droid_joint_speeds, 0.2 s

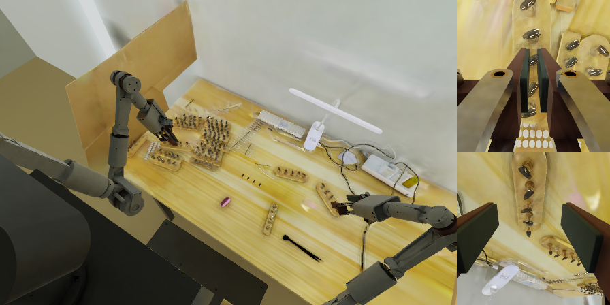R joints 126 -82 -71 -93 25 118 120, 522 -341 74, 28 37 -88, -81 59 0, 54. L joints -104 -105 93 -126 -4 132 59, 434 292 63, 13 -30 -94, -93 -37 -1, 7. Camera 78 -165 853, 45 27 -85, 51 -86 0

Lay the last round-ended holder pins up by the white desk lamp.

[0.00, 0.00, 0.00, 0.00, 0.00, 0.00, 0.00, 0.28, -0.18, -0.22, -0.18, 0.00, 0.32, 0.18, 0.30, 1.00]
